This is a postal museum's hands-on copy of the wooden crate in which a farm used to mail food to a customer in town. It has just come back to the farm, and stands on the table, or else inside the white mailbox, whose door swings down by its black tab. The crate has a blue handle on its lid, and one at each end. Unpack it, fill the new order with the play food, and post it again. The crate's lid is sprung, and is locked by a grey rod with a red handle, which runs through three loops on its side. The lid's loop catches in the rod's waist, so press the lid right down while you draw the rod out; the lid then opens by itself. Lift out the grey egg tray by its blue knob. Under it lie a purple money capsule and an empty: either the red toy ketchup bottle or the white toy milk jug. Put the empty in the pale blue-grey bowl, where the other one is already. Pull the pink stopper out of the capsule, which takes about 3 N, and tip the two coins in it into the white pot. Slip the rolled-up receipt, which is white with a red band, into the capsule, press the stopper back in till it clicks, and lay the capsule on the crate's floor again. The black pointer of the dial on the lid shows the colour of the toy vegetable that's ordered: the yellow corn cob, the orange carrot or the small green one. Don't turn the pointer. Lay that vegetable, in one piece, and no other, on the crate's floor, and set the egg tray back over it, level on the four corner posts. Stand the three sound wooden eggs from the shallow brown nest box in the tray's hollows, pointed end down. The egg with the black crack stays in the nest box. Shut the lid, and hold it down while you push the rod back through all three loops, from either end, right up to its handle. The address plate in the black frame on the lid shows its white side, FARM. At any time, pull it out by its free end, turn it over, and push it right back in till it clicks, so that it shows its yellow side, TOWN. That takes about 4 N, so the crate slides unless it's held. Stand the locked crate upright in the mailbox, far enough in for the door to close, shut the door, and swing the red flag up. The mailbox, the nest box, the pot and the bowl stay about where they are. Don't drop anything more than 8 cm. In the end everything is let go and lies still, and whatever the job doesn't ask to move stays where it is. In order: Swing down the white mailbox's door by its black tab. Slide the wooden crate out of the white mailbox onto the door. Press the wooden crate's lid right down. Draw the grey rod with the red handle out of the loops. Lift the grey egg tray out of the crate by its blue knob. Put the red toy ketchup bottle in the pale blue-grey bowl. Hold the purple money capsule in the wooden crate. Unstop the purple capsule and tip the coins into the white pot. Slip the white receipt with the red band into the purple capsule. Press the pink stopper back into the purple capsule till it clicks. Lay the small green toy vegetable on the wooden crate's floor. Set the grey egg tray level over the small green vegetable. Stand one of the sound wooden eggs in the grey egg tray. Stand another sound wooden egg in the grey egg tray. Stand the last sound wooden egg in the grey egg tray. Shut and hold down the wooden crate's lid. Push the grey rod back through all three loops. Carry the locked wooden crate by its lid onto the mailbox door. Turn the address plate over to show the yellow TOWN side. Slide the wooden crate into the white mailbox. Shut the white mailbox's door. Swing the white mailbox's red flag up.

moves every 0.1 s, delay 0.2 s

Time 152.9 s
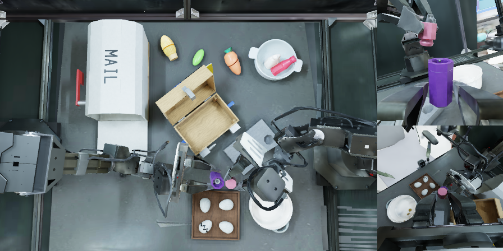C583 R523664236437559449430485569023 L522683239598494482516476596030

R487495491495499507490
R493500495497500504490
R497503497
R498505499
R498502499
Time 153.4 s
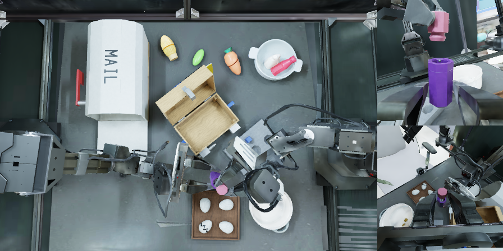C583 R519664233433552447431483570023 L522683239598494482516476596030

R498502500
R498503500
R498502501
R497499501
R497497500
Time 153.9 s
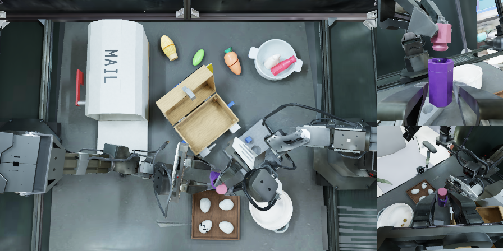C583 R520666233434552446430483569023 L522683239598494482516476596030

R497497499
R497496499
R498496499
R498496499
R498496499
R498496499
R498496499
R498496499
R498496499
R498496499
R498496499
R498497499
R498497499
R498497499
R498497499
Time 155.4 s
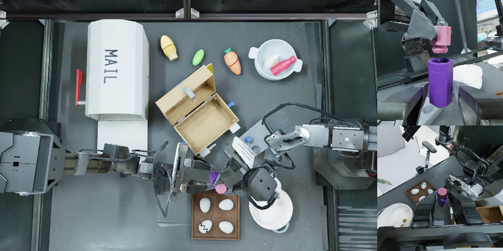C583 R519666234433551446431483570023 L522683239598494482516476596030

R498497499
R498497499
R498497499
R498497500
R499498500
R499498500
R499498500
R499498500
R498501501
R498503502
R498504501
R499504502
R499503502
R500503502
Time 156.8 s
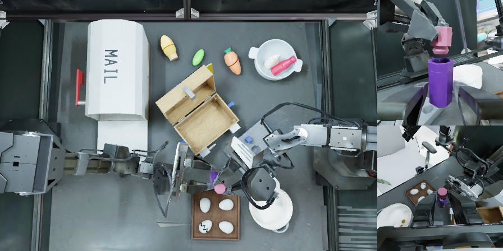C583 R519667233433551446430482570023 L522683239598494482516476596030

R500502502
R500502502
R501502501
R501502501
R501502501
R501502501
R501502501
R501502501
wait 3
R501503500
R501505501
R502507502
R502507502
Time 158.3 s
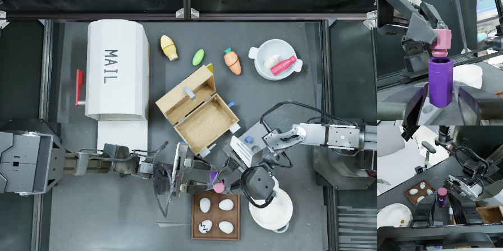C583 R518668234433551446431482570023 L522683239598494482516476596030

R502507501
R501508501
R501509501
R501509501
R501509502
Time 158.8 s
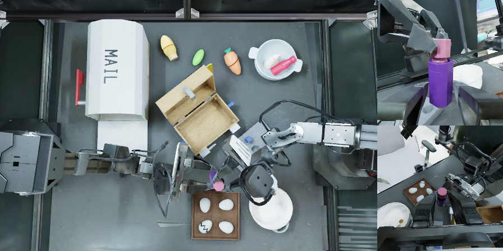C583 R518670235433550446430482569023 L522683239598494482516476596030

R501510503 L501498500
R501511503 L501498500
R501510503 L501498500
R501511503 L501496499
R501512504 L501495499
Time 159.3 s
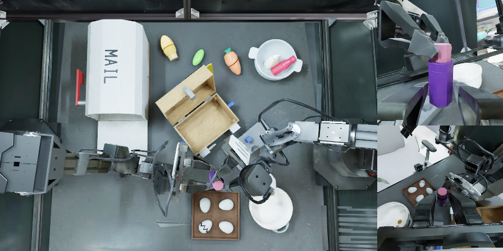C583 R518672235433550445430482569023 L522684239598495482516476596030

R502513504 L501494500
R502513505 L502493500
R502512504 L503492500
R502511504 L503490500499500497490
R502510504 L503490499499500497490
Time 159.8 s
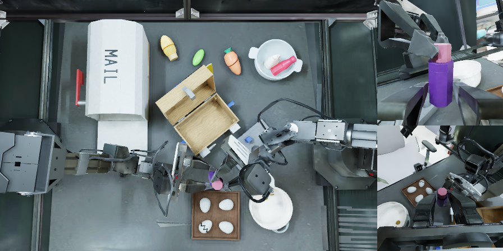C583 R518674235432549445430481569023 L521685239598497482517476596030

R502509504 L503490499499500497490
R502509504 L503489500499500496490
R502509504 L503489500499500496490
R502509504 L503489500499500497490
R503509504 L503489499499500497490
R503509504 L503489499499500497490
R502498501 L503488500499500496490
R502489499 L503488499499500496490
R501490498501500498520 L503489499499500497490
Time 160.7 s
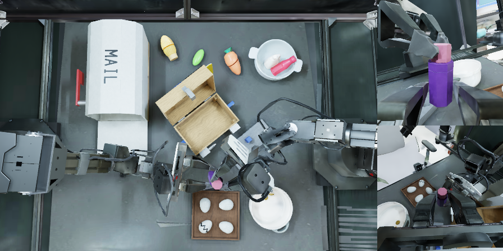C583 R518674235432549445430482570023 L521686239598497482517476596030

R501494498501499500520 L502491498
R500496497501499501516 L501492497
R499495497 L501492497
R499495497 L501493497
R500496496 L501494497
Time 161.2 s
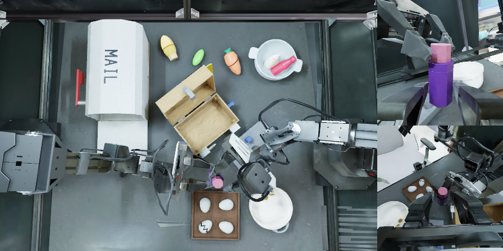C583 R519673236433551447431483571042 L522684240598495483515476596030

R500496496 L501494497
R503486497 L501495497
R506476497 L501496497
R507470498 L501498498
R506470500 L501498499
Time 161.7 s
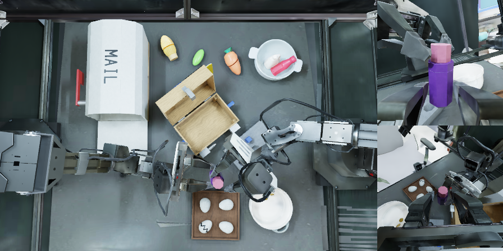C583 R519671236433552447431483571042 L522683240598495483515476596030

R506474503500499501500 L500499502504499504490
R505476507 L499500506508498510490
R505483512500500499500 L498502510511498515490
R505488515500500498500 L496505513513497518490
R507494525499500496500 L495506515513497518490
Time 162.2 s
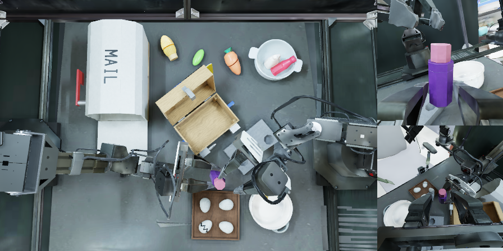C583 R524661237434552446430485570042 L522682240599505483517472594030

R509498534499500494500 L494506518513497518490
R506498527499500496500 L496505514509497513490
R507500528499500495500 L498503513507498511490
R508502531499500494500 L499502512507499511490
R510503539498501493500 L500500514508499511490
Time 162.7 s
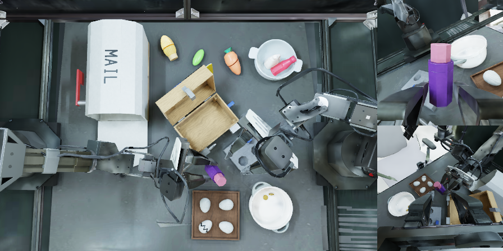C583 R528661248438556445429490570042 L519685244595530489523462589030

R506501528499501495500 L501499511506499507490
R506502528500500496500 L501499511506499508490
R507504531500499495500 L501499511506499510490
R508506540500500494500 L501499513507499511490
R505504530500500496500 L501498511505499507490
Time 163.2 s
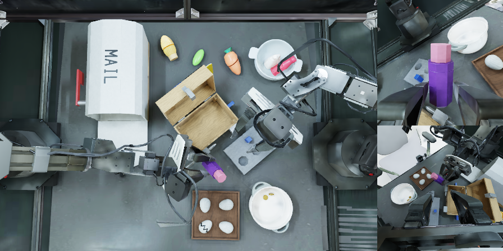C583 R532664262443560444429499571042 L518685247588546492530457585030

R504506528501499497500 L501499511504499508490
R504509531502497497500 L501498512505500510490
R506511539503498496500 L501498514506500512490
R504507529502499498500 L501498511505500508490
R502509528503498498500 L501497511505501508490
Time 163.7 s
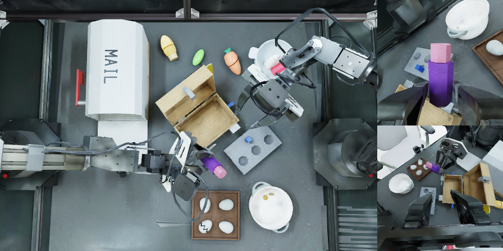C583 R534668275448564444429504570042 L517686250581559495536457582030

R501512531504497498500 L501497512505501510490
R502515536505497498500 L501497513505501512490
R502517538505497499500 L500498515505501515490
R501518539505496499500 L499500515506502517490
R500512528504497499500 L500502513504501514490
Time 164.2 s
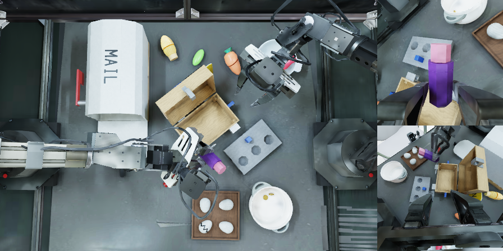C583 R536675289452569445427504568042 L516686254570572498546457578030

R500509523504497499500 L500504514504502515490
R500508523504497500500 L499504515504503518490
R500506520504498500500 L498504517504503521490
R500504515503499500500 L497504517503503522490
R499500508 L497504517502504522490
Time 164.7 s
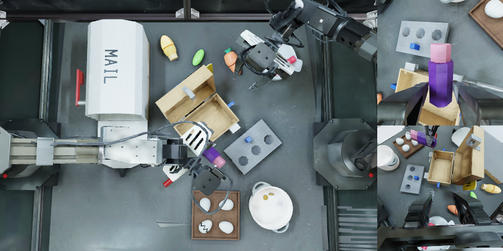C583 R537681300456572447424502565042 L515686258550587501559465573030

R498498505 L497504517501505523490
R498496504 L496504518500505523490
R499496503 L495504518499505522490
R499496502 L493508520498504519490
R499496502 L492510520498504514490
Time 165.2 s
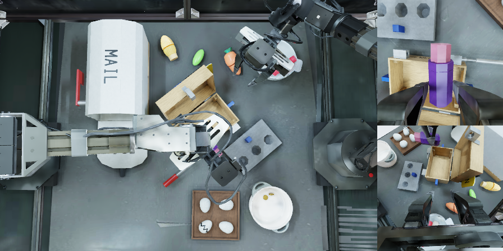C583 R537683303457573447424502565042 L512687264518598501574486566030

R499496502 L493510516498503510490
R499496502 L495510513499501505490
R499496502 L496509510
R499496502 L496509509
R499497502 L494510509
